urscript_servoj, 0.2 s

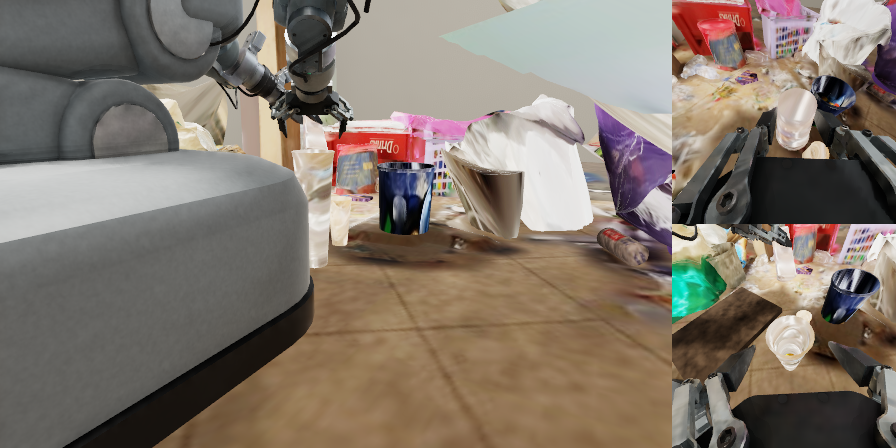R joints -112 49 12 133 16 -22 7, 243 -91 272, 63 42 -65, 54 -84 -1, 100. L joints 44 -43 34 -116 -65 9 -45, 468 61 293, 79 -29 -54, -25 -96 14, 48. Camera -476 -579 323, 83 50 -25, 52 -85 0
servoj([-1.9581, 0.8548, 0.2019, 2.3279, 0.2710, -0.3858, 0.1300]) # right
rq_move(3) # right
servoj([0.7745, -0.7545, 0.5914, -2.0327, -1.1272, 0.1652, -0.7874]) # left
rq_move(135) # left

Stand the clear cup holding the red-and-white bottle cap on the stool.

servoj([-1.9577, 0.8541, 0.2014, 2.3279, 0.2716, -0.3856, 0.1309]) # right
rq_move(0) # right
servoj([0.8355, -0.6715, 0.5889, -2.0769, -1.0992, 0.1178, -0.7888]) # left
rq_move(142) # left
